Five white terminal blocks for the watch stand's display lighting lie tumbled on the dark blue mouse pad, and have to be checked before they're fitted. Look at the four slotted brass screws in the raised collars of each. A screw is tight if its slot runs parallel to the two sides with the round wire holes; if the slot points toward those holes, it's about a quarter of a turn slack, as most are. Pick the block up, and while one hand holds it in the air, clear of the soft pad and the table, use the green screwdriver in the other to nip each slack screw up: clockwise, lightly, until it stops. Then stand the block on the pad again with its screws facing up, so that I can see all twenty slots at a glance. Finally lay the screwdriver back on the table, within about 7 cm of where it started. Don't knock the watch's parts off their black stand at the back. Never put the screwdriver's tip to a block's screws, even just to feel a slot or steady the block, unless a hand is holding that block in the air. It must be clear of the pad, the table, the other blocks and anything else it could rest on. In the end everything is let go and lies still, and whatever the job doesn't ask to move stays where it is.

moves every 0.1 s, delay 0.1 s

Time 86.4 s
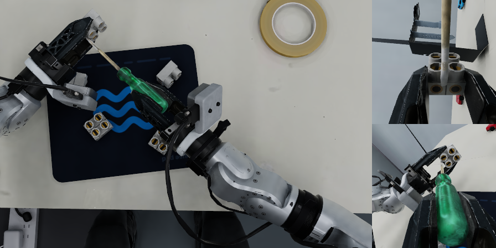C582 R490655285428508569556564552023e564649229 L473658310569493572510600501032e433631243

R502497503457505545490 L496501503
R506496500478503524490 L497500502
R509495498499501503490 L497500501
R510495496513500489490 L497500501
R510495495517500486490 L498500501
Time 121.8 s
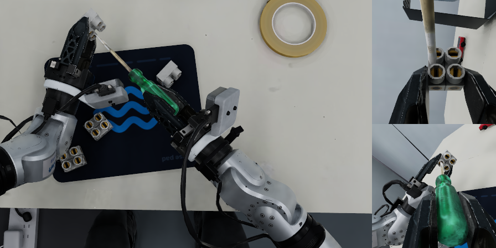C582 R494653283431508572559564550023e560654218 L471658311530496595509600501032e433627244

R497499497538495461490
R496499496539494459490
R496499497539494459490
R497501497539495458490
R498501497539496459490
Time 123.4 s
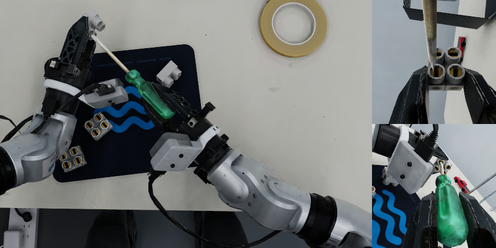C582 R493652283430508571552438559023e567646231 L471658311530496595509600501032e433627244

R495503505496500503490
R495503505493501506490
R496502505488501511490
R496501505485502515490
R498501504475503526490
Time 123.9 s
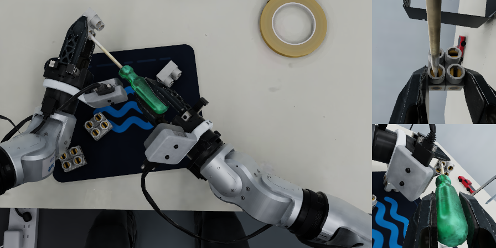C582 R491653285429508570557447563023e565648231 L470658311529496596508600502032e433627244

R500501503466504535490 L502500499
R501501502460504541490 L504500498
R501501502459504543490 L504500498
R501501502458505543490 L504500499
R501501502458505543490 L504500499
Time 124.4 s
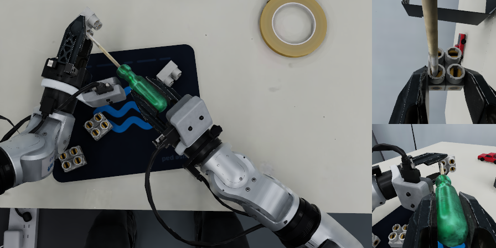C582 R490653285430508571570527566023e559654223 L470658311528496596508600501032e432627244

R501501501458504543490 L504500498
R500501501459504543490 L504500499
R500501501459504543490 L503500499
R500502500458504543490 L503500499
R503500497478502523490 L503500499
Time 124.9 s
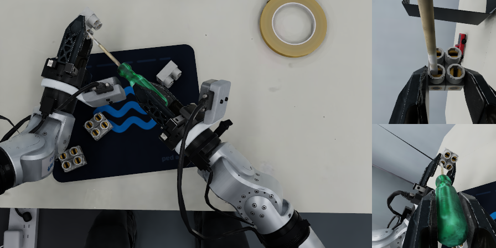C582 R491653286431508572534591523023e553657217 L470658311529496596508600502032e432627244

R505499495497500503490 L503500499
R506498492511498489490 L502500499
R506498491515498486490
R504501491514498486490 L495501501
R501504493513498488490 L493502502500498503490
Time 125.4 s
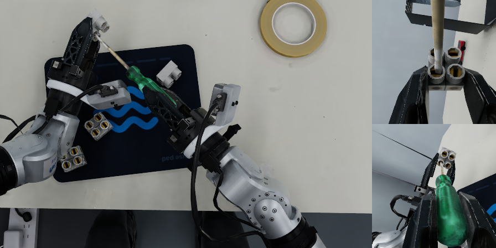C582 R494653284431509572542586530023e555657215 L472657310531495595510599501032e433627244

R499505494511497490490 L494501502
R498507495510497490490 L495501501
R498510496510497489490 L497500501
R497509497509498490490
R497506498522497477490
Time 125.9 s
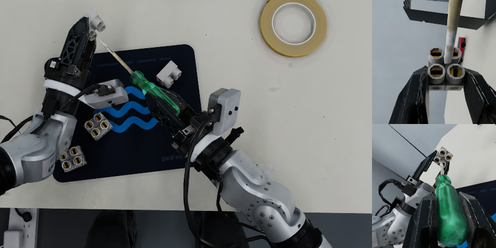C582 R495655283431508572554572544023e558655215 L471658310530496595509600501032e433627244

R497502498535495464490
R497501497544493455490
R496500496545493453490
R496500496545493453490
R496500496545494453490
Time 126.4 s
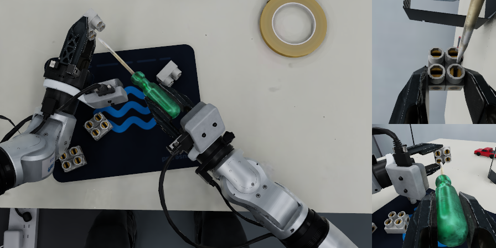C582 R495656284430509571570489570023e563652221 L471658311530496595508600501032e432627244

R497501496529496470490
R497501496513498487490
R499501498502500498490
hold
hold
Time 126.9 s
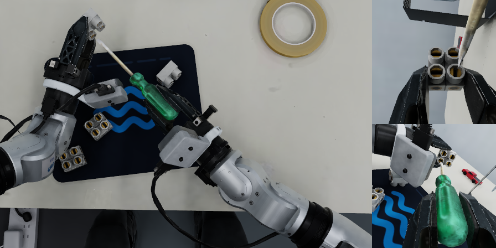C582 R494657283430509571560454565023e566649225 L471658311530496595508600501032e432627244

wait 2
R497502499505499496490
R495503500511499492490
R494504503509499493490
R495503504505500496490
R495502505498500502490
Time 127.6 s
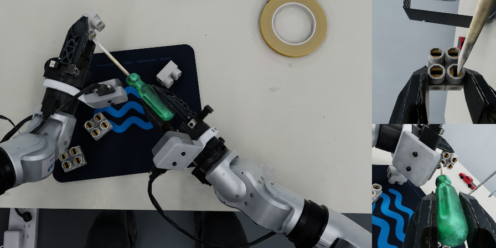C582 R493657283430507571556444561023e565650226 L471658311530496595508600501032e432627244

R496501506495501505490
R496502506489501511490
R497500506486501515490
R499500505475502526490 L503500499
R500501504467503534490 L505501498
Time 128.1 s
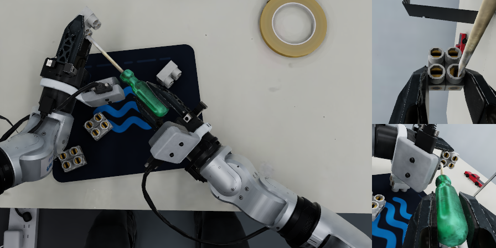C582 R491658285429506570563460567023e562651226 L469658311529496596506600502032e432627244

R501500504462504540490 L506500498
R501500503461504541490 L506500498
R502500503460504541490 L506500498500502498490
R502500503460504541490 L506500498
R501501503460504541490 L506500498
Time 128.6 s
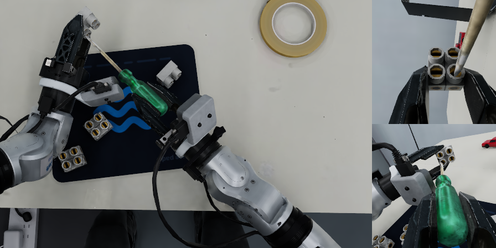C582 R490657285430506571565547560023e556656219 L469658311528496596506600502032e432627244

R501501502460504541490 L506500498
R501501502460503541490 L506500498
R501501502461503542490 L507500498500502498490
R502499497480501523490 L502501499
R505498494498500503490 L502500499
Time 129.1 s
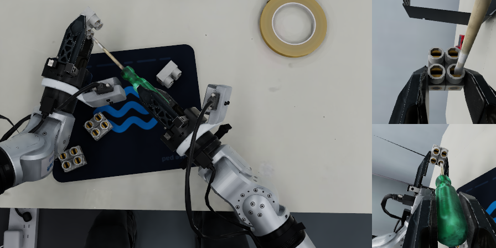C582 R491658286431507572526595516023e552658215 L470658311530496595508600502032e432627244

R506497492511498489490
R505497491516498485490 L498500500
R509498491516497484490 L495501501
R513498491515497486490 L494501502
R510498493511497491490 L496501501
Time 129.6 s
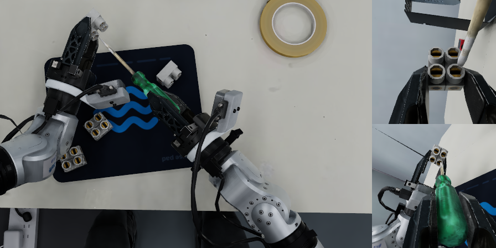C582 R496658283431507572543584533023e556656213 L472657310531495595509600502032e433627244

R509498497508499494490 L496501501
R509498499506499495490 L497500501
R510500499505499496490
R508500499505499497490
R507500500504499497490
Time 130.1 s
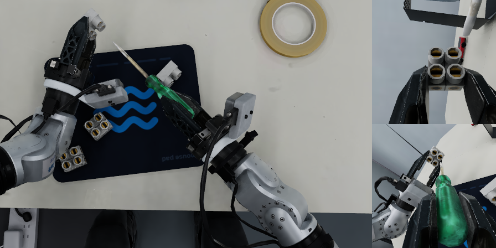C582 R501657283431506572552574544023e561654212 L471658311530496595508600502032e433627244

R508501501504499496490
R509502500504499496490
R506502500503500498490
R504502500
R501501500
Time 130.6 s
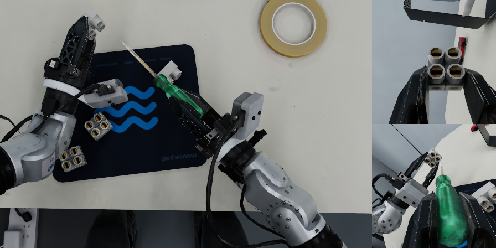C582 R504658283431506572555568548023e563652212 L471658311530496595508600502032e433627244

hold
hold
R503501496501499499490 L502501498498500498490
R505500494502499497490 L504502495496500497490
R515498490506499494490 L508504490492501493490
R523494487509499492490 L511505486489501490490
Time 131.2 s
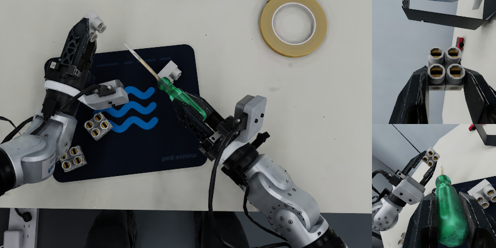C582 R506658281430507571557565550023e566650209 L472658309530499595511599498032e432627244

R532492487511499491490 L513507483486501489490
R535488489511498491490 L515507482486502488490
R532488493510498493490 L513506484488502490490
R533488495511498492490 L515507482486502488490
R535488496513499490490 L518508479484502486490
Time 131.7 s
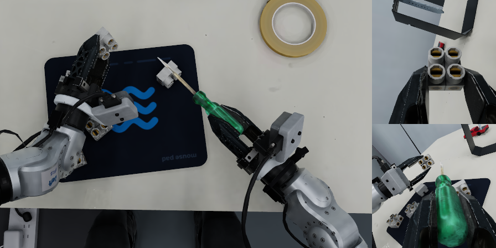C582 R519656276429506570563551559023e573643203 L476661303532511594525595481032e431626242

R530493498515500487490 L520509476482502484490
R519494500516499485490 L520508475481503484490
R510497501517498484490 L519508475481503484490
R506499500517498483490 L520508475481503484490
R504501500517499482490 L521509475481503484490
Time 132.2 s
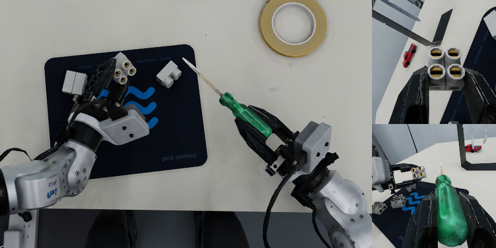C582 R527654275428504570568523569023e576638201 L483665294538527588544579457032e429626240

R503500501517499482490 L521508474481503484490
R503500501515499484490 L520508474481502484490
R503500502514499486490 L520508474481502484490e498509492
R503500502510500490490 L520508474481503484490e498510492
R503500502507500492490 L522506474481503483490
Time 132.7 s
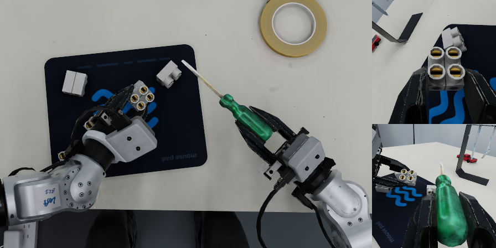C582 R527654275427505568567489573023e575639201 L491671283548543577559549436032e429628238

R504500502504501496490 L523504475482503482490
R504500502502501498490 L523506474481503483490
R504500502 L520510476482503484490
R503499502 L517511481485503486490
R503499502 L512510486489502490490
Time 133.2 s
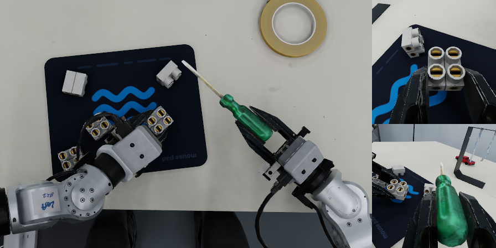C582 R528654275427505568567484573023e575639201 L498674275559548565565521426032e429631236

R503500502 L509510490492502492490
R502500501 L507510491493501494490
L505510492494501495490
L506509492494502495490
L505508493495502495490
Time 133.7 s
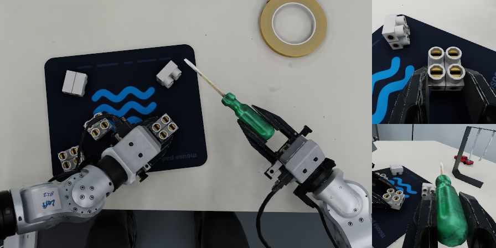C582 R528654276427505568567484572023e575639201 L499678273563548560565508425032e429634234

L505508493495501496490
L505508494496501496490
L505507493496501497490
L504504494497501497490
L504503493497501499490
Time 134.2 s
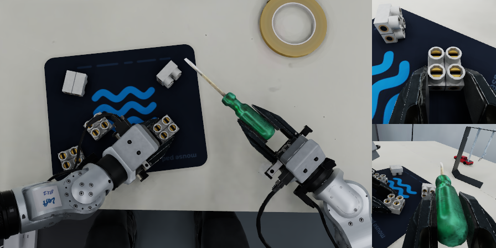C582 R528654276427505568567484572023e575639201 L500680273566547559565503424032e430635234

L504503493497501499490
L504503493
L504503492498502499490
L503503493
L502503494
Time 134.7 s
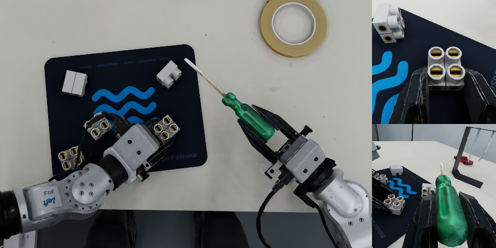C582 R528654276427505568567484572023e575639201 L500681273566547558566502425032e430635234

L501503495
L501502496
L501502497
L500502497
L500502498
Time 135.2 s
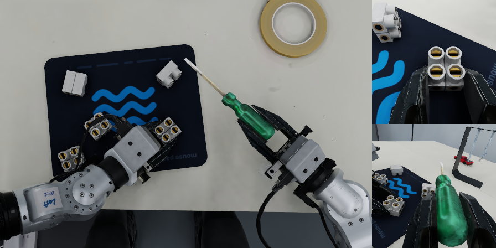C582 R528654276427505568567484572023e575639201 L501681272567547558565501424032e430636234

L500502498
L500502499
hold
L500501499499500500525
L500501499499500500525
L500499501500499500520
L497498507502497501500
L496498507502497501500
L496498507502497501500
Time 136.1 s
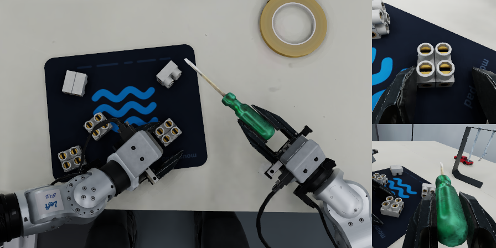C582 R528654276427505568567484572023e575639201 L502682269569548554563499422055e430636234

L496498507
L494494504501499501500
L493490500500500502500
L492484495499502504500
L494479492499505504500
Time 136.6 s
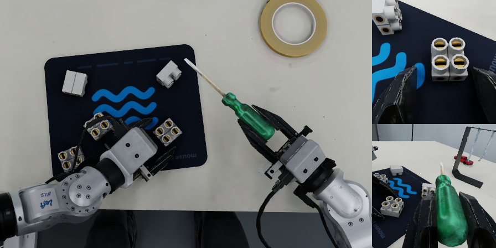C582 R528654276427505568567484572023e575639201 L498681270564553556564503424055e428632234

L493477493498507507500
L491477494496508510500
L491482497495509513500
L490488499494510515500
L491494503493511517500
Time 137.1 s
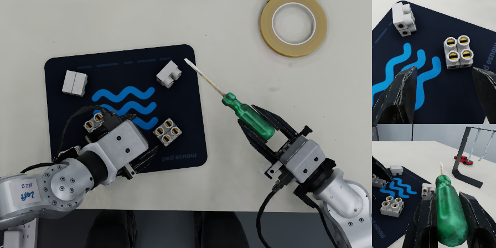C582 R528654276427505568567484572023e575639201 L491673271557567548555512417055e426620236

L489497506493511519500
L488499507493510519500
L486499508493509519500
L486499510493509519500
L487498512494509520500
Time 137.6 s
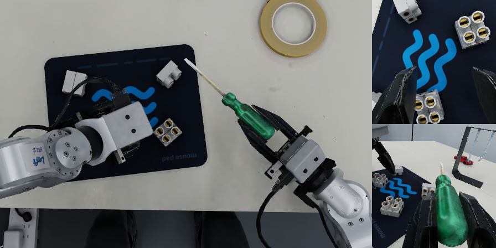C582 R528654276427505568567484572023e575639201 L485672275540586533537518409055e430613244

L486499512494509520500
L484499512494509520500
L483498514495509520500
L484497516496509520500
L484497516496509520500
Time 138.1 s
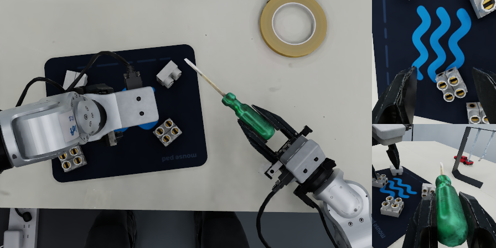C582 R528654276427505568567484572023e575639201 L479671278517597519518516403055e438609252

L484497517497509520500
L484496517497509520500
L485496517497509520500
L484496517496509520500
L485496517497509519500
